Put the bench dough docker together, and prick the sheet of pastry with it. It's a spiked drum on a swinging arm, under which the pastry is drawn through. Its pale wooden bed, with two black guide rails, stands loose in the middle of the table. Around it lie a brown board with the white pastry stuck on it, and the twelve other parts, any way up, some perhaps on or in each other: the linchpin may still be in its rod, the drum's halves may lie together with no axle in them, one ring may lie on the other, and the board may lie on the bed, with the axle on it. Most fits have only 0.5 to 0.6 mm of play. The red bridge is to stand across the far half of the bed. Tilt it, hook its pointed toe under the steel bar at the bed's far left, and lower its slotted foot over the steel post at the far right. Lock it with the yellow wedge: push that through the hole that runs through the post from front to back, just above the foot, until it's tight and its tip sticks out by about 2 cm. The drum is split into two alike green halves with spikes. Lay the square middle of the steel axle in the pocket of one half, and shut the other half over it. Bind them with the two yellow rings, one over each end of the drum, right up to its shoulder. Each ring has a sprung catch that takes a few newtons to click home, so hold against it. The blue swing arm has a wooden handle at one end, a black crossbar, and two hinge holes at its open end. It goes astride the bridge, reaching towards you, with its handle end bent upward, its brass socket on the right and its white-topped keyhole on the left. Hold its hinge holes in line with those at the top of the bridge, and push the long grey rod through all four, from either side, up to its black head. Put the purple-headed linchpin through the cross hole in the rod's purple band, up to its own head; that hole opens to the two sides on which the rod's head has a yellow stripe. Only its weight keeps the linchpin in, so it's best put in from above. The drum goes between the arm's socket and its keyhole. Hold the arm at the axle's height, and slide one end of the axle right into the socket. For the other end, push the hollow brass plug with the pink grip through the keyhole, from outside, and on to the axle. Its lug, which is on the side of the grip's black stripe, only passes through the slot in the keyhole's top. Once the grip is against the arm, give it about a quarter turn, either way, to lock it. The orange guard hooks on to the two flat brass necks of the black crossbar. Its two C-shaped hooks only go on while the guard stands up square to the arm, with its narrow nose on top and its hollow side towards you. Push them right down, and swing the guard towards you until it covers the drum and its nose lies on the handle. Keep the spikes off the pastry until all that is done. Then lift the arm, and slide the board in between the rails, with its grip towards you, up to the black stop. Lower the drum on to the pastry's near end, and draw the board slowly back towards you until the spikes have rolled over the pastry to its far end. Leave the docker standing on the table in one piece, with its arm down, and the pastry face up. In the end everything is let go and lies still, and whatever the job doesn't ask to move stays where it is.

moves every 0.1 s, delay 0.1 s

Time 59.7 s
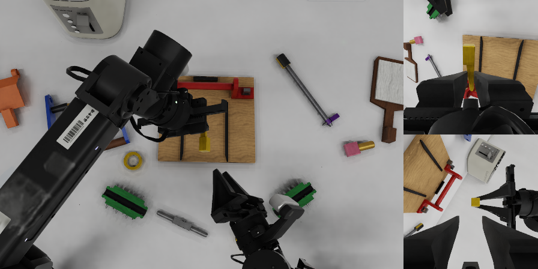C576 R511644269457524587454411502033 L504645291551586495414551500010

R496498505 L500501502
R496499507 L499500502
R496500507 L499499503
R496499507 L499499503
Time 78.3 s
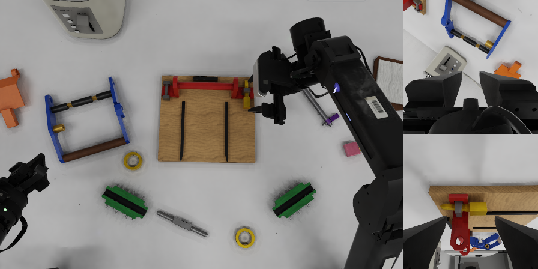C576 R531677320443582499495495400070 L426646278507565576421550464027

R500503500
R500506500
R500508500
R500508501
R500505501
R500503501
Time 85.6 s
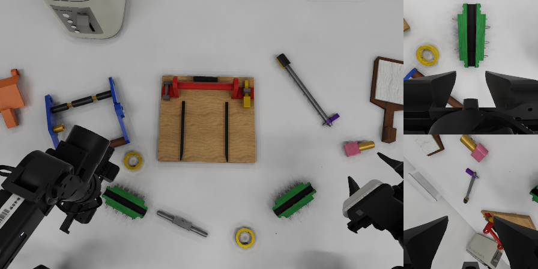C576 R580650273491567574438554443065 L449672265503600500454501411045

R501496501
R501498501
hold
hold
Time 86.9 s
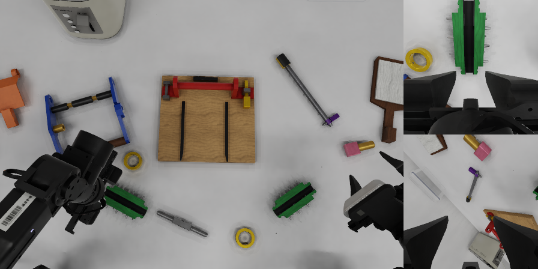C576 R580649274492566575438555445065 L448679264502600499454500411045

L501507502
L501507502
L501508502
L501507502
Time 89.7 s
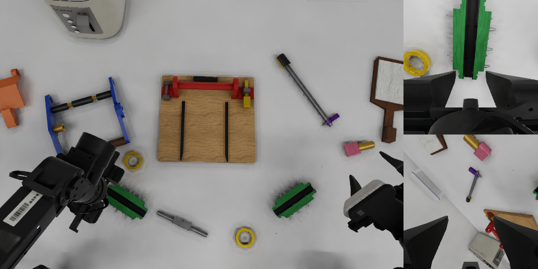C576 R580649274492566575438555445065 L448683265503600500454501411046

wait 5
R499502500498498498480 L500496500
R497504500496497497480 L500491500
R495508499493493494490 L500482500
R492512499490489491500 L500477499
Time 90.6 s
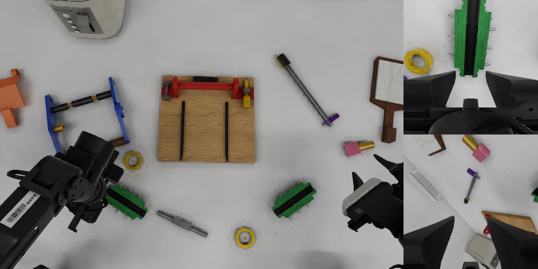C576 R580650274492568572440555441047 L449681265503600500454502411046

R491514498488486490500 L497476501502500499500
R491514497488486490500 L493478503505499498500
R491513496489485490500 L487481509511499497500
R491513495489485490500 L484484514515499496500
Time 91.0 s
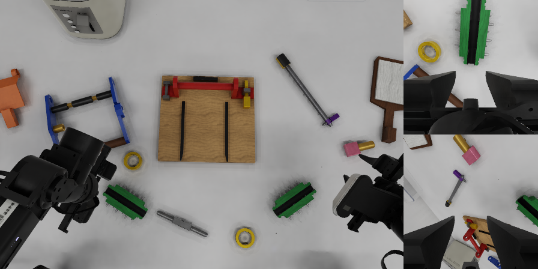C576 R576655274489579560457550425046 L447671266505600506455508411046

R491513494489484490500 L480485517518499497500
R492513494488484490500 L479485520520499498500
R492512493488484490500 L478484519521499499500
R492511493489484491500 L477482518521499501500
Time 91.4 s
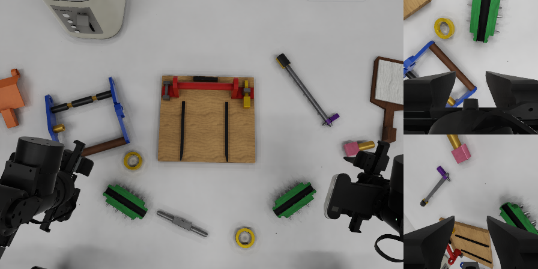C576 R573660273489588545479542412046 L439665271509596528458529414046

R492511492489483491500 L477481515521499502500
R493511492489483491500 L476479514521499503500
R493511492489483492500 L475478512521498505500
R493510491489483492500 L477478511520498506500
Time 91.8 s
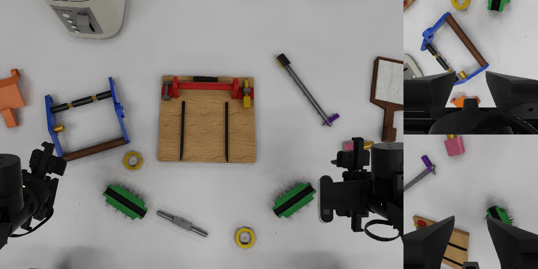C576 R569664272491595531501531405046 L429657275505585552460550423046

R496506493492488495500 L486485509513499504500
R497505493493490496500 L487486507512499505500
R496505493493490496500 L486486505512499505500
R496506492493489496500 L485484505512498505500
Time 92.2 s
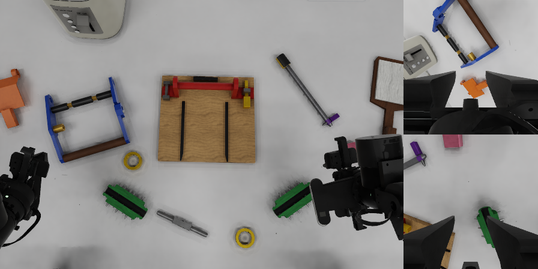C576 R567666271493598521517522404046 L423652276499575566460560431046

R498504494494492497500 L490488505509499504500
R497504493493490496500 L493489504508500504500
R496505492492488495500 L493490503507500503500
R496505491492489495500 L493490504507499503500
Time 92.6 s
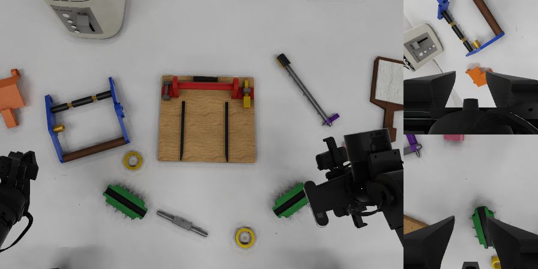C576 R566668270495599514529515405046 L420649276495569572458564436046

R497505491492489496500 L497493504505500502500
R497505491491488496500 L499495504504501501500
R497505492491488496500 L499496503503501501500
R498504492492490496500 L499496504
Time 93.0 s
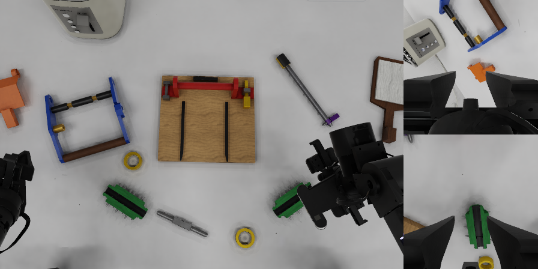C576 R564670269499600505542505409046 L418648276493567574458565437046

R499503492493491497500 L500496504
R500501493495494498500 L500496504
R500500494497497499500 L500497502
R501500494497498499500 L500498501
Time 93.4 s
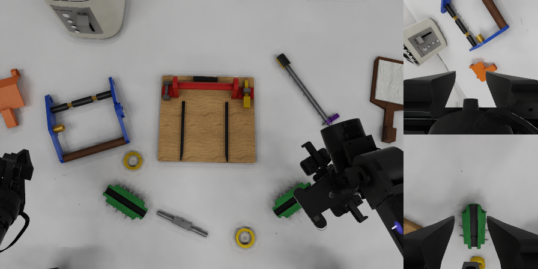C576 R563671268502600501549500413046 L418647277493565575457566439046

R501500495497499499500
R501500495
R500500495
R500500496
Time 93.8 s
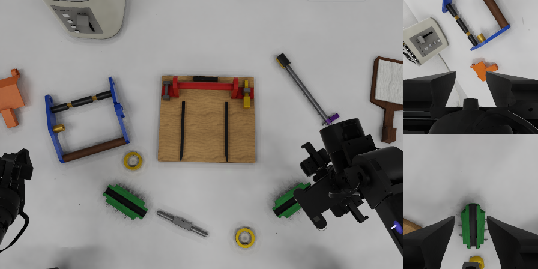C576 R563671267502600500550499413046 L418647277493565576457567439046

R500500498
hold
hold
hold
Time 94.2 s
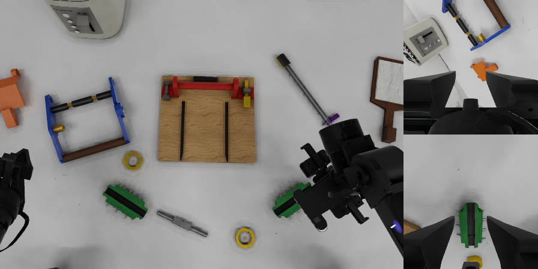C576 R563671267502600498550497414046 L418647277493565576457567439046

R500507500
R500514500
R499518500
R499516502502500501500
R499513502
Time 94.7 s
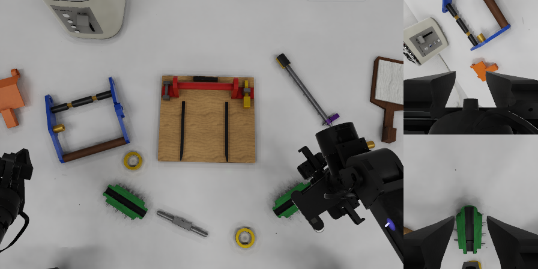C576 R563676266503600497550496414046 L418647277493565576457567439046

R499510502
R499508502
R499508502
R499509501
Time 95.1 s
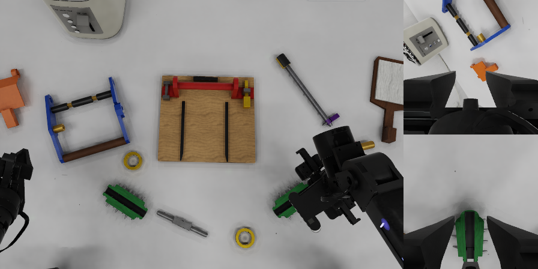C576 R563680266502600499550498414046 L418647277493565576457567439046

R500509501
R500507501
R499504501
R499502501
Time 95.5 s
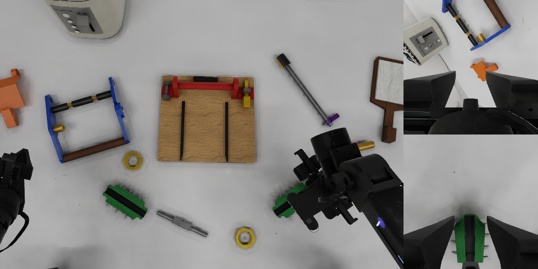C576 R563682266502600499551498414046 L418647277493565576457567439046

hold
hold
R500501500500500501460
R500500500500499501460
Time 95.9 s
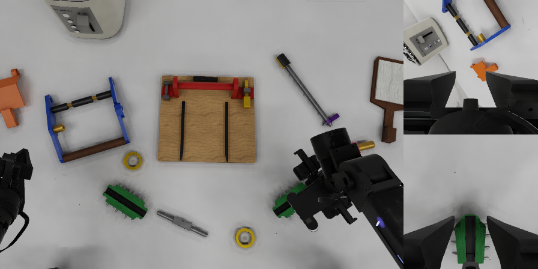C576 R563682266502600499551498414039 L418647277493565576457567439046

R499500500500499500469
R499500500500500500473
R500500500500500500473
R500500500500500500473
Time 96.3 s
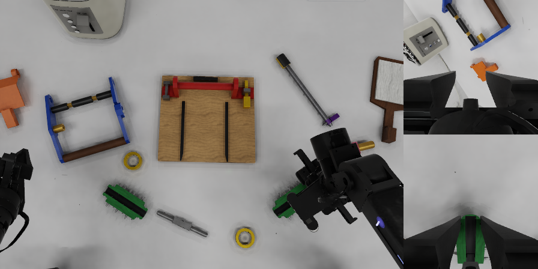C576 R563682266502600499551498414028 L418647277493565576457567439046

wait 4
R500496500
R500492500
R500482500
R499475500
R493473507499504500490
R487475513499507500490
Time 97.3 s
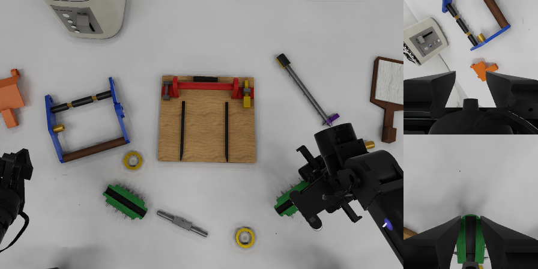C576 R562676268502600500551499414028 L418647277493565576457567439046

R480482519499510500490
R476487521499512500490
R476490521499513500490
R475492520499513500490
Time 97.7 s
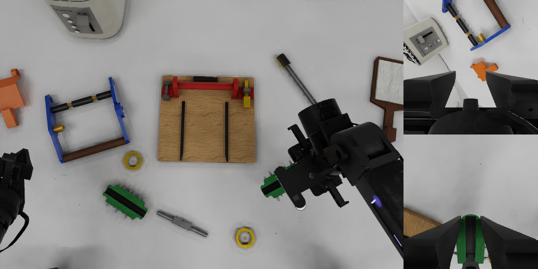C576 R556669275502600499543499410028 L418647277493565576457567439046

R473494520499513500490
R472495519499513500490
R470497518499513500490
R469498517499513500490
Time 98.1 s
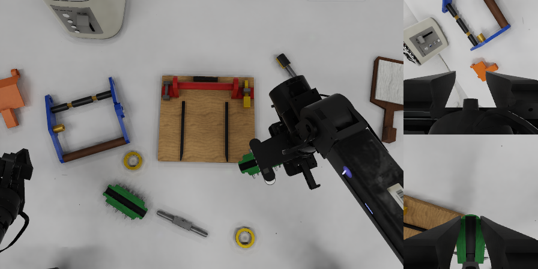C576 R544667285501600499528498404028 L418647277493565576457567439046

R469499515499513500490
R468501513499513500490
R467503512499514499490
R467504511499513499490
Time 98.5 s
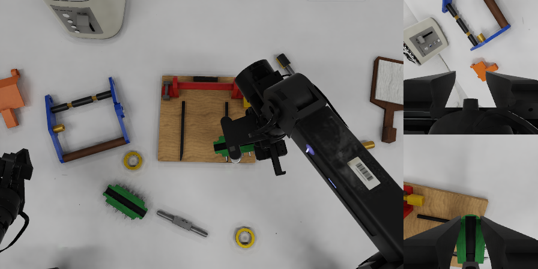C576 R531667292501600498513498401028 L418647277493565576457567439046

R471506508500512500490
R476507506500511500490
R480506505500509499490
R483506504500507499490
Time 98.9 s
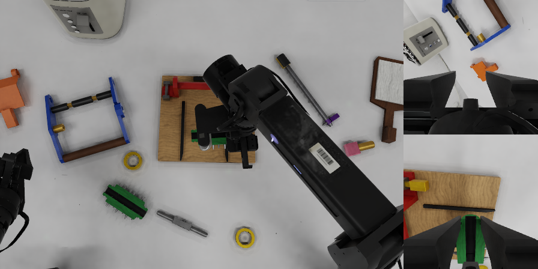C576 R520669295501600498500498400028 L418647277493565576457567439046

R490504502500505499490
R495506502500504499490
R497507502
R496508502
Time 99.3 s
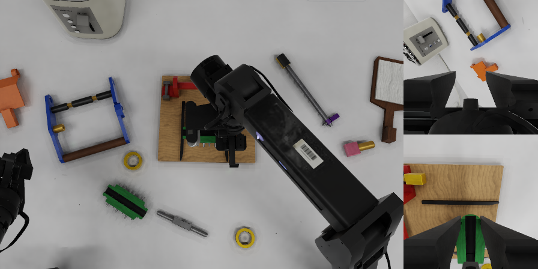C576 R517671296501600497495497400028 L418647277493565576457567439046

R496508502
R496508503501502500490
R497509503
R498509502
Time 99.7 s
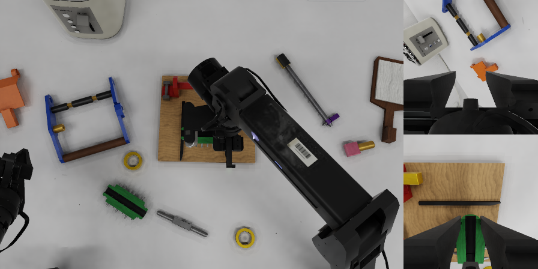C576 R516674296501600496494496400028 L418647277493565576457567439046

R499507502
R499503502
R499502502
R499502502
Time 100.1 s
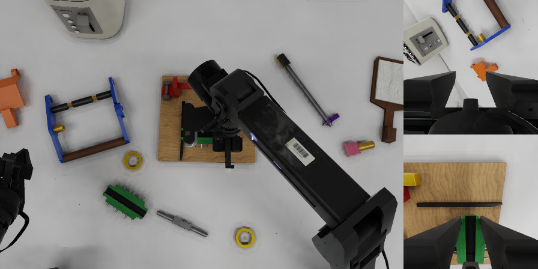C576 R516676296501600496493497400028 L418647277493565576457567439046

R499501502
R499501502
hold
hold
hold
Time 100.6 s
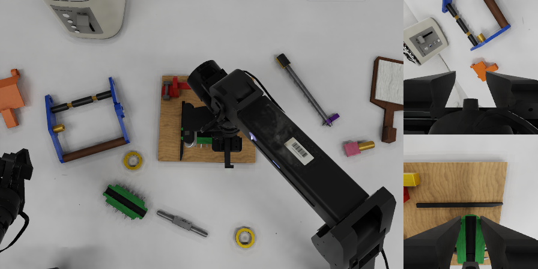C576 R516676296501600497493497400028 L418647277493565576457567439046

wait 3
R500503500
R500506500
R500507499500500499490
R500507499
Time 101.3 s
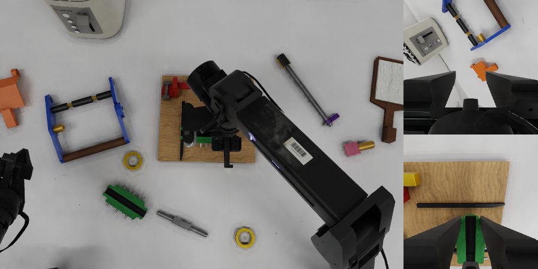C576 R515677296502600497493497400028 L418647277493565576457567439046

R500508499500500498490
R501507500
R501504500
R500503499
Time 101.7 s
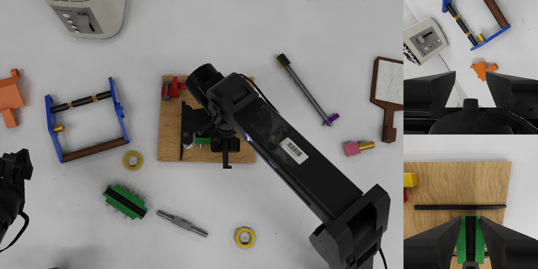C576 R515679296503600498493498400028 L418647277493565576457567439046

R501503499
R501503500
R500502500
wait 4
R500501500499500500517
R500501499499500500517
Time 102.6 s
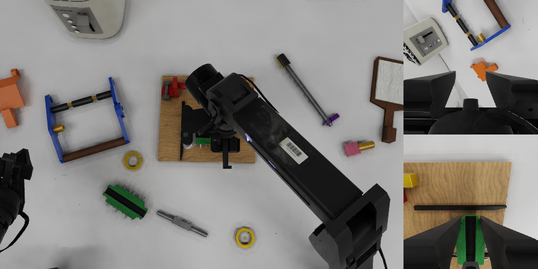C576 R515679296503600497493498400029 L418647277493565576457567439046

R500501499500500500514
R500497500
R500496500
R500496500
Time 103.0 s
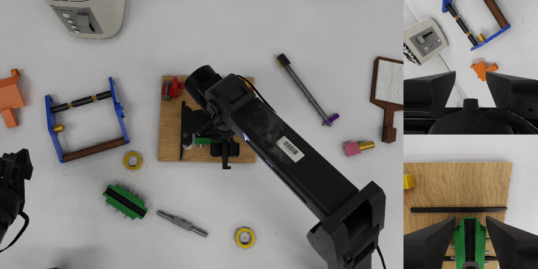C576 R515680296504600497493497400044 L418647277493565576457567439046

R500497500
hold
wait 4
R500495500
R500490500
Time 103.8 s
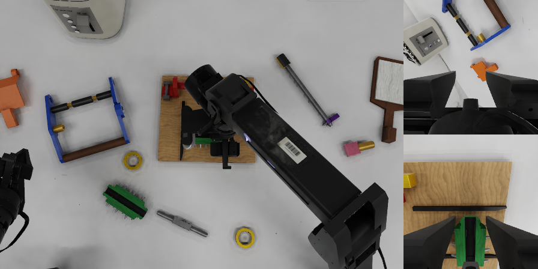C576 R515679296503600497493498400044 L418647277493565576457567439046

R500480498
R499473496
R491478486500503500487
R484486476500506501487
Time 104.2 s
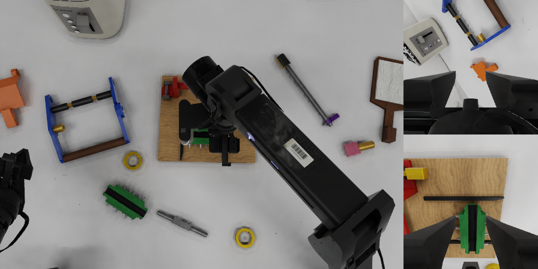C576 R514671296502600499492499400041 L418647277493565576457567439046

R479496469501507502493
R479501468501509502500
R479504470502509503500
R480505470502509504500
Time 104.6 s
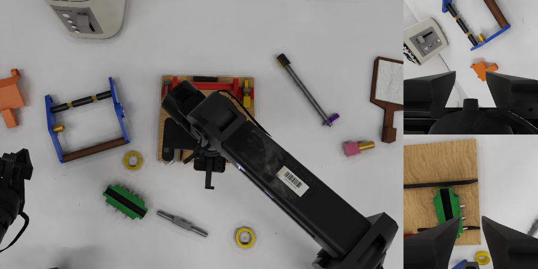C576 R506669285501600500485500401032 L418647277493565576457567439046

R481504469502510505500
R482504468501510505500
R484505467501510505500
R486506466501509505500
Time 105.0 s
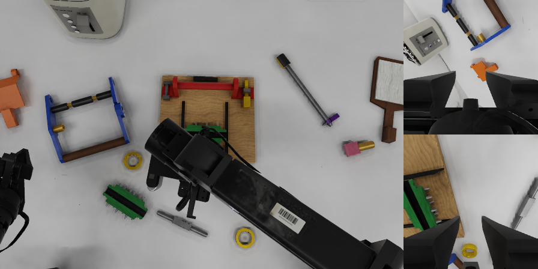C576 R500670272496600503474502403032 L418647277493565576457567439046

R486506467501509506500
R489506469500509506500
R492505474500508505500
R494504479500507504500
